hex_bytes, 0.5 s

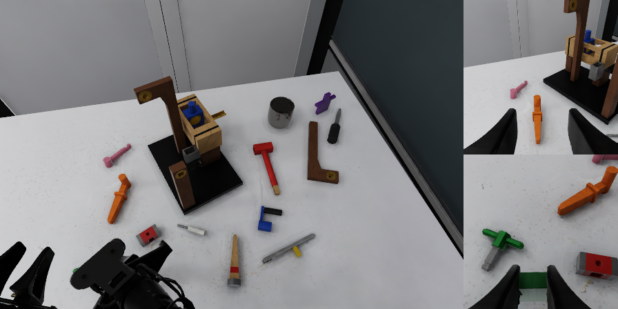R -208 541 136, -58 62 53, 67 -1 74, 18. L -297 426 121, 15 20 97, 99 0 -16, 40. Camera 646, 0 81 58, 100 0 0

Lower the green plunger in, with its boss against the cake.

BF0BB67CD7FEA217D7FFF800800800800800800A15
